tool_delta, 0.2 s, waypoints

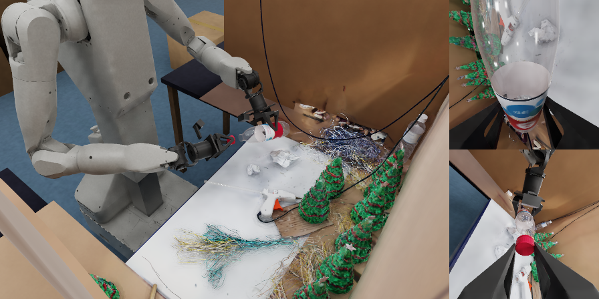R 17 775 841, 82 16 55, 41 -83 -38, 32. L 175 807 940, 40 73 -56, -48 68 55, 60. Base. Camera 930, 0 70 72, 100 0 0

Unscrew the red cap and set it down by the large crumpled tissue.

R481498502502488504468 L501509503495496498459
